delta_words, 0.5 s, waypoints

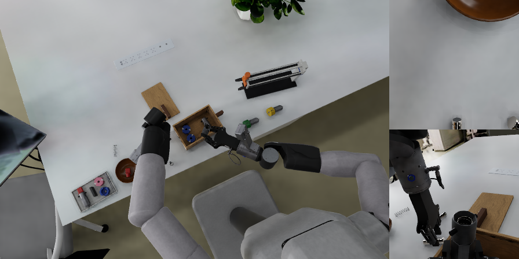R 46 964 203, -89 18 41, 45 23 86, 25. L -139 1092 206, 0 100 0, -81 0 59, 29. Camera 1120, 0 98 22, 100 0 0

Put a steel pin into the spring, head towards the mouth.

R right 0 tipaway 0 close 13 L right 1 down 13 away 2 tipaway 0 close 1
